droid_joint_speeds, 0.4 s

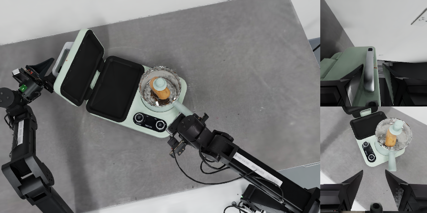R joints 40 78 71 -48 2 4, 282 -83 187, 43 30 -85, 58 -81 1, 61. L joints 15 130 94 46 68 -105, 586 290 223, 61 -79 5, 8 12 99, 50. Camera 123 12 1120, 26 -5 -96, -20 -98 0

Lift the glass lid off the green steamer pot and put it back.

[0.00, 0.00, 0.00, 0.00, 0.00, 0.00, 0.29, 0.21, -0.28, 0.57, -2.10, 0.32, 1.90, 0.43]
